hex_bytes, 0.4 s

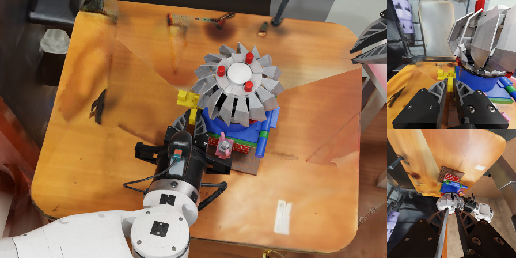R 235 662 402, -76 64 -9, 11 -1 -99, 16. L -1 814 363, 20 34 92, 98 -1 -20, 10. Camera 924, 0 92 39, 100 0 0

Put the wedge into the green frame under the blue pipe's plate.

7897F98627FF93B7D9FFF7FC7FD7FE800800800ADC
